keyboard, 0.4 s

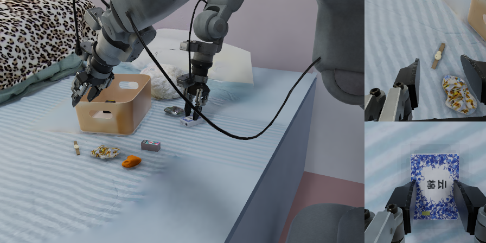R 27 481 1149, -18 97 -15, -62 1 78, 37. L -252 333 908, -48 77 42, 65 0 76, 41. Camera 499, 0 39 92, 100 0 0

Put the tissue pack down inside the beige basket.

R> r6 w2 x37
